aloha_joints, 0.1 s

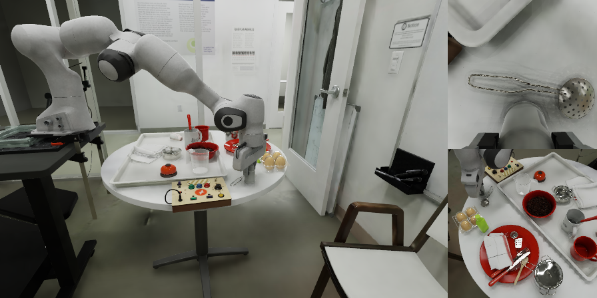R joints -36 85 26 -52 -35 131 -99, 689 -273 56, 0 0 -100, 71 71 0, 39. Camera 441 -1025 441, 18 92 -35, 98 -19 0
[-0.632, 1.490, 0.450, -0.912, -0.616, 2.292, -1.725, 0.50]

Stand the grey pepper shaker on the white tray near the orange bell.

[-0.638, 1.465, 0.453, -0.929, -0.611, 2.280, -1.726, 0.00]
